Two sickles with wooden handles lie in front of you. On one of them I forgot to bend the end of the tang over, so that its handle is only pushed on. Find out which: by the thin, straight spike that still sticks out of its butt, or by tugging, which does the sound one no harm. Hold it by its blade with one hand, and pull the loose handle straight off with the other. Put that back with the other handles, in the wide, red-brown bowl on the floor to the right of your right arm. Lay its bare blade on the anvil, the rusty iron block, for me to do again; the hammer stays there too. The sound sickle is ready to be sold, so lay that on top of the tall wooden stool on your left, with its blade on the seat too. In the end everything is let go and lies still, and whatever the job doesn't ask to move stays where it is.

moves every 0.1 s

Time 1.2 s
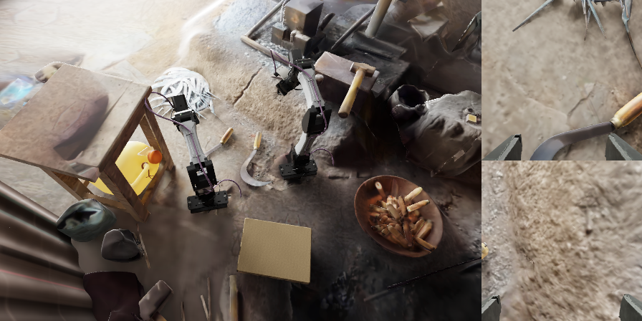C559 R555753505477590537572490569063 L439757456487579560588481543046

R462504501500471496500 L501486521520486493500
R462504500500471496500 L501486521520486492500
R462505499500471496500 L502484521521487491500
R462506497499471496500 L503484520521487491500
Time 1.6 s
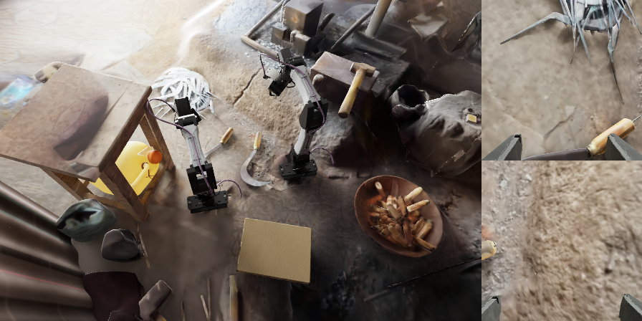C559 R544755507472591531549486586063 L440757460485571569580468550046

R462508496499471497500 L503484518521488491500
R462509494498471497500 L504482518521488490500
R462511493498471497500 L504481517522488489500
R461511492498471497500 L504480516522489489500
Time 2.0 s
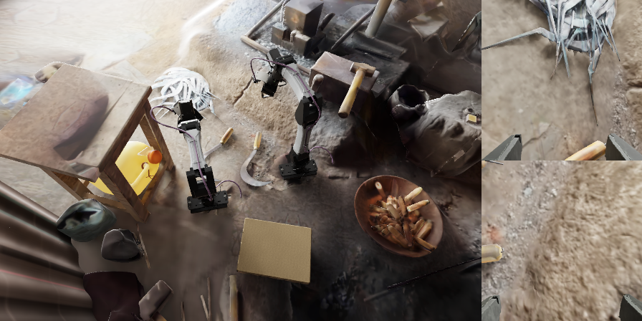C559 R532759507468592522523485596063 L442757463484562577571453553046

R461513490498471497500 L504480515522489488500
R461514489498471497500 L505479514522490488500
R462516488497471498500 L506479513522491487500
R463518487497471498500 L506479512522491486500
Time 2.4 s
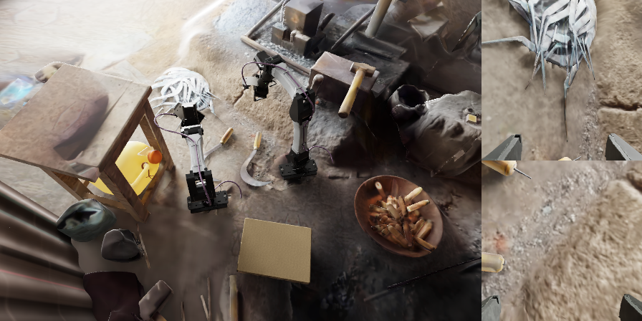C559 R520764506467593512495485599063 L444757466483552584559438551046

R464520486496471498500 L506478510522492486500
R463521484496470498500 L507477510523492485500
R463522483496470498500 L507477508523493485500
R465524481495470498500 L507476507523493484500
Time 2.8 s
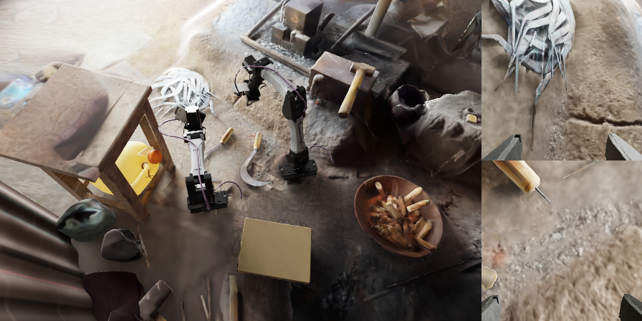C559 R508771504467594502467487594063 L446756467483542589546423544046

R466526480495471498500 L507476506523494484500
R468528479494471498500 L508475505523494483500
R479519482494479498500 L505476504518496488500
R480521481494479498500 L505476502518496487500
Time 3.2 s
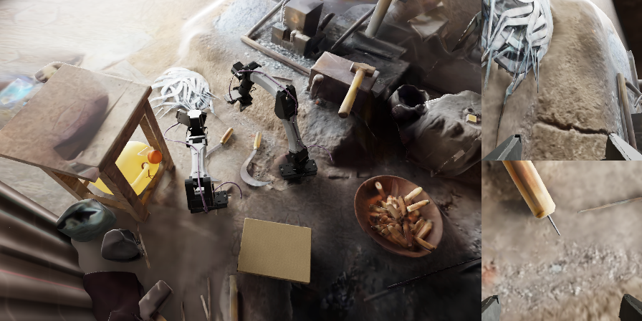C559 R498780501470595492445490583063 L449754468484531594532412535046

R480522480494478498500 L506476501519497486500
R483519481494481499500 L506481500516498489500
R483525478492480498500 L506481500516498489500
R485525478492481498500 L505479500516498489500
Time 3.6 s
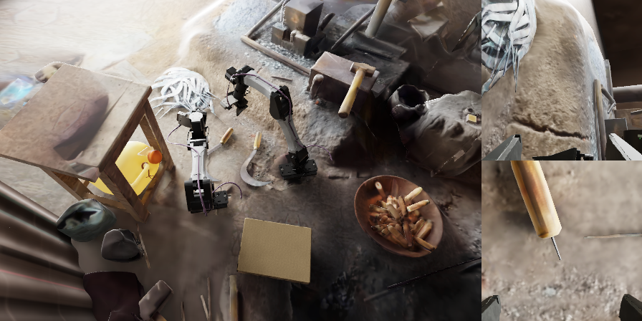C559 R492786498474595485431492572063 L450753468484523596521406526046

R485524479492482498500 L506480498516498488500
R491517481493486498500 L504481499513499491500
R494514482493488498500 L504481499513499493500
R496511483493490498500 L503482499512500494500
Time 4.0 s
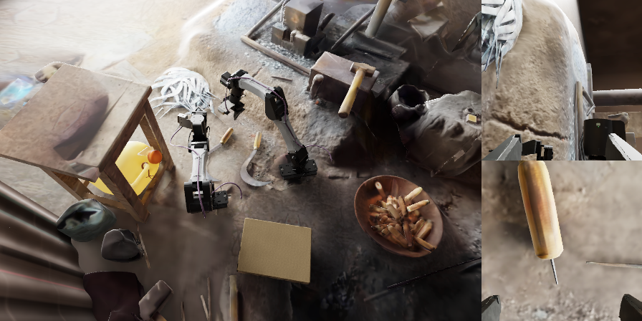C559 R488792495477595480422494563063 L451752468485517597512403519046

R495512484493490498500 L504485498511500494500
R496514482493491498500 L504484498510500494500
R497513482493492497500 L504484498510500495500
R498511483493492498500 L504484498509500496500
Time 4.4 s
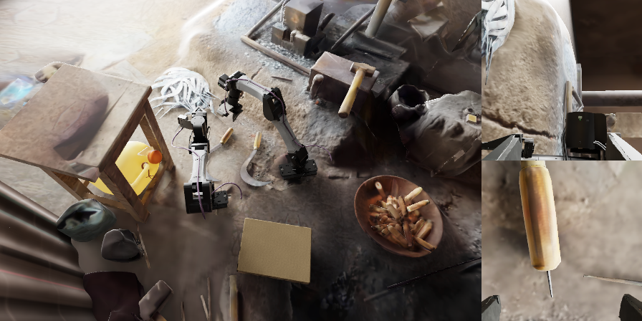C559 R485795494478595477418495557063 L452751468485513598507401515046

R499512484493493497500 L503486498509500496500
R499512485493493497500 L503486498509500496500
R499510485493494497500 L503487498508500496500
R500506486493495498500 L503487498507500497500
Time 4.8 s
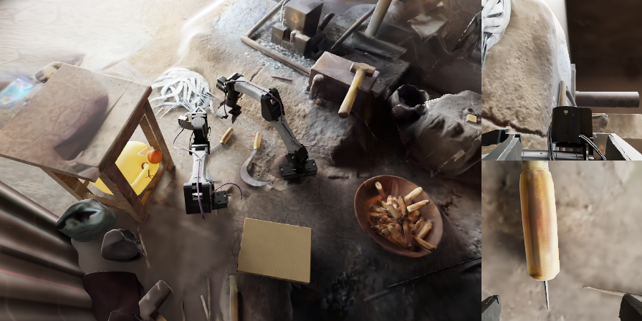C559 R484798493480595475415496553063 L452751467485511598504401512046

R502504486493496498500 L502486499507500499500
R503502486494497498500 L502487499507500499500
R503502487494498497500 L502488499506500500500
R503503487494498497500 L502490499505500500500
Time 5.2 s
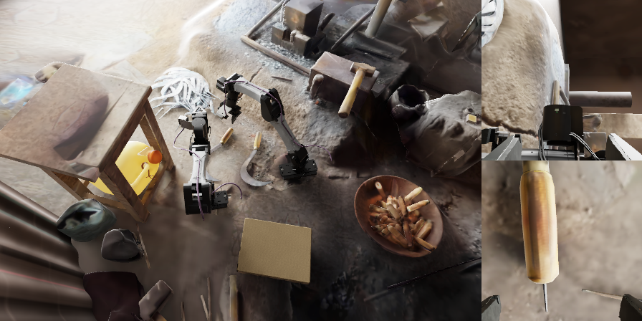C559 R484798493480595475415496552063 L453749467485508599503400508046

R503503487494498497500 L501492499503500500500
R503503488494498497500 L500496499
R503502492496499498500
R502500496
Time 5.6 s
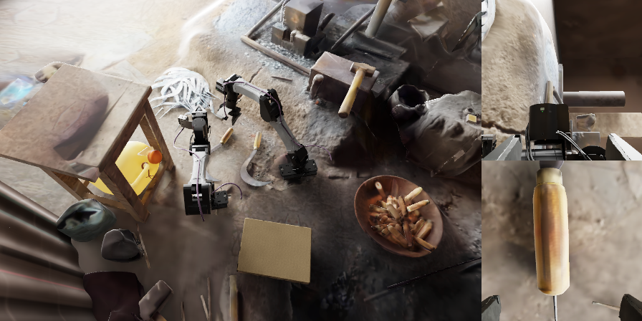C559 R484799490482594470414500551063 L453747467485505599503400506046

R502499498
hold
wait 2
R500502500
R500505498
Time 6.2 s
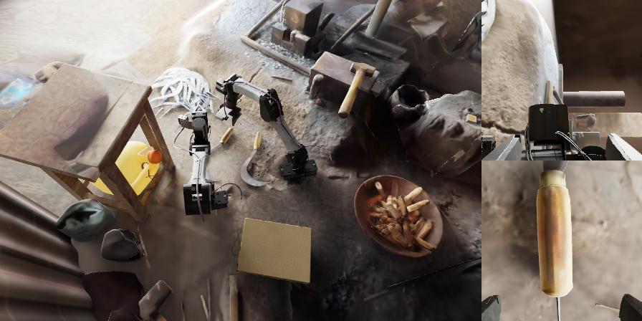C559 R485799489483594469414501551063 L453747467485505599503400506046

R499514496500499500500
R498519494
R495524494502498503500
R493526496504498504500
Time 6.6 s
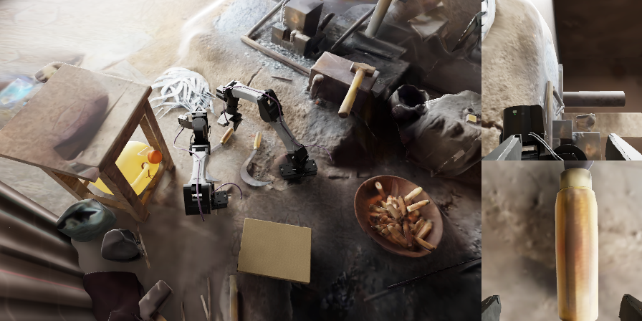C559 R487809485489593464413508549063 L453747467485505599503400506046

R490512501506498506500
R488507505507499507500
R488505507507499507500
R491507506505499506500
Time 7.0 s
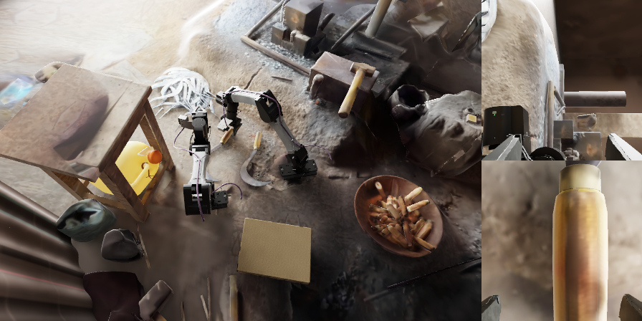C559 R486816484488593465412507548063 L453748467485506599503400506046

R492504506505500506500
R493503506505500505500
R494504505504500504500
R493502505504500504500
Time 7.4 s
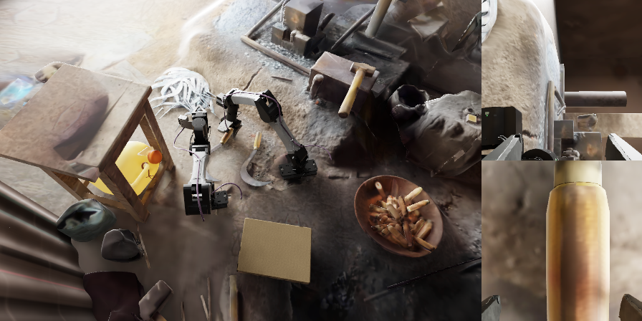C559 R486820484486593466412504548063 L453748467485506599503400507046

R494503505504500504500
R495504503503500503500
R496504503503500503500
R495504504503500503500
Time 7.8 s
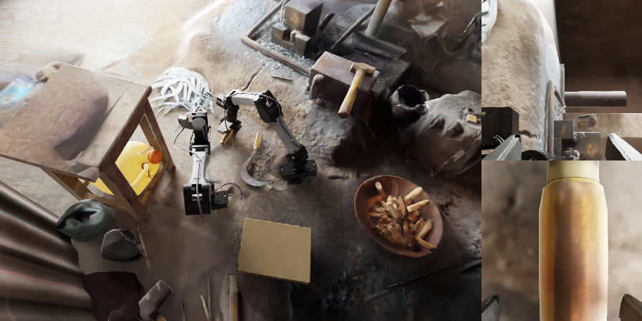C559 R485822485485593467412503548063 L453748467485506599503400507046

R496503503502500502460
R496501503502500502460
R496500503502500502460
R497500502502500502470
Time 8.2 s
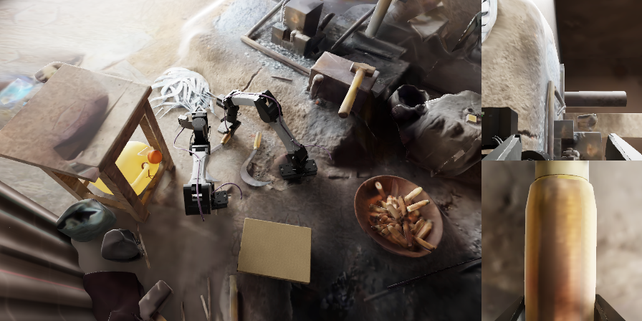C559 R485822485485593468412502548031 L453748467485506599503400507046

R497500502502500501470
R497500502502500501470
R497500502
R497500502
R497500502
R497500502
R497500502
R498500502
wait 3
R499495501
R499490501
R500475501501501501490
R500461502501503501490
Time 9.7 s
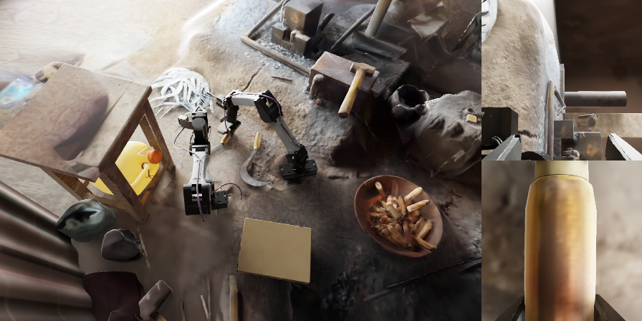C559 R485822485484594469412501548031 L453748467485506599503400507046

R501458502500504501490
R507447502499511501490
R514441501498518501490
R515449498496516501490
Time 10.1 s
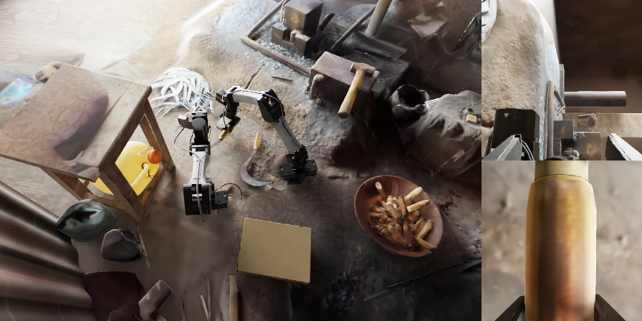C559 R484811486480595474416497554031 L453748467485506599503400506046

R518457496495519501490 L501501502
R521467497494523500490 L502502504
R523474497493527500490 L505506510501501500500
R519473501495528502490 L507510515501502500500
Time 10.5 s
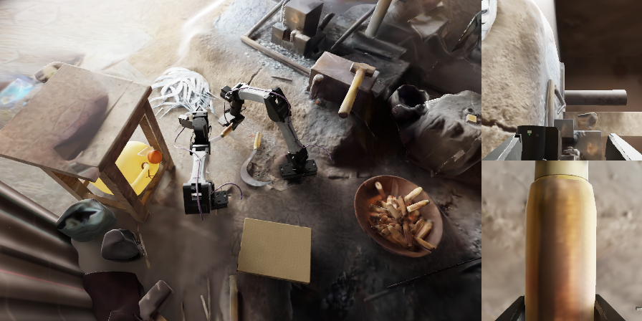C559 R490805485478595476428500569031 L454748468486506599503400506046

R515470504497529504490 L510513518502502499500
R513470505498529505490 L511517519502502499500
R513469507498530505490 L513519518503502499500
R513468508498530505490 L513522517503502499500
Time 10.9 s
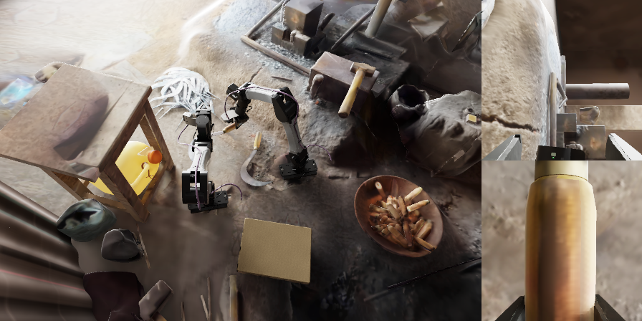C559 R495800484472594482448501585031 L458753475490506599503400506046

R513465509498530505490 L513524515502502498500
R514464510498529505490 L513523513503501498500
R514460511499529505490 L514522511503501498500
R515459511499529505490 L514524510503501498500
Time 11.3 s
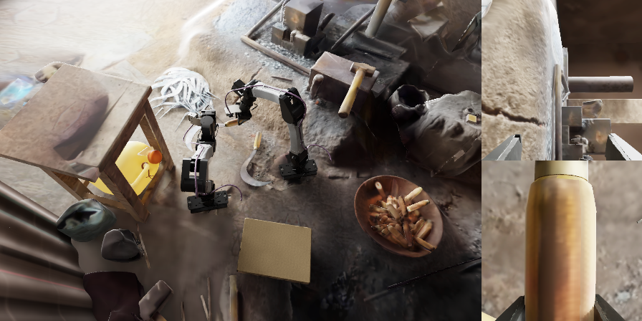C559 R500793486468594491473500596031 L463759480493505600503400506046

R516456511499529505490 L514524508503501498500
R517455510498528505490 L513523506503501498500
R514464507498522504490 L509517502502501498500
R512465508498519504490 L507514500502500498500
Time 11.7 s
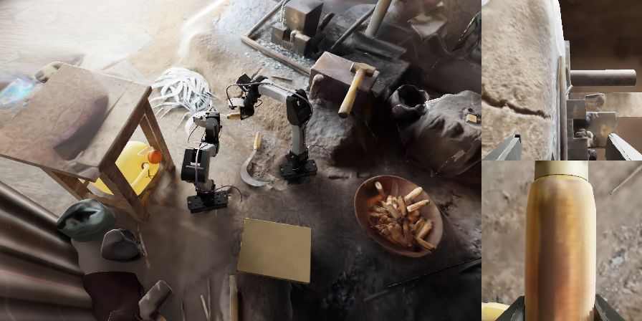C559 R504785488466594498496501600031 L467765483495504600503400504046

R510465508500517504490 L506514499502500498500
R509462509501516505490 L507518500
R508461510502515505490 L506521499
R505465509502511506490 L503516498500500498500
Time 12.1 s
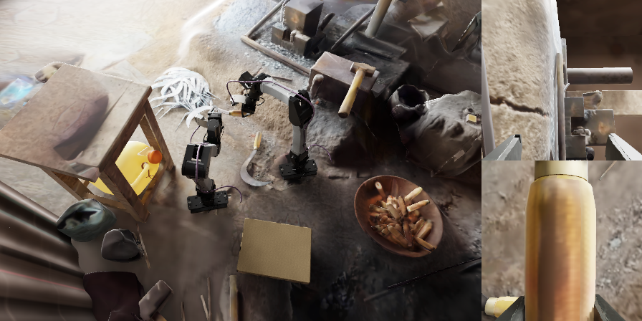C559 R506780489467594501509502600031 L470767484496502600502400502046

R503472508502507505490 L503515497
R502477506502505505490 L503517497
R502479506502503505490 L505519497
R500478507503503505490 L505520496498501499500
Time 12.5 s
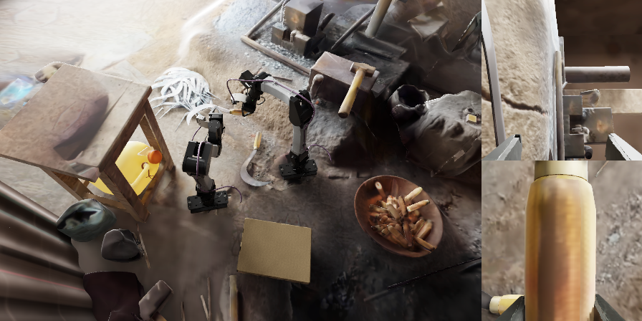C559 R507779489467594502513503599031 L471768485497501600501400501046

R500478507503502506490 L504519496
R499480506503502506490 L504518496
R499486503502501504490 L503517496
R498493500 L502515496
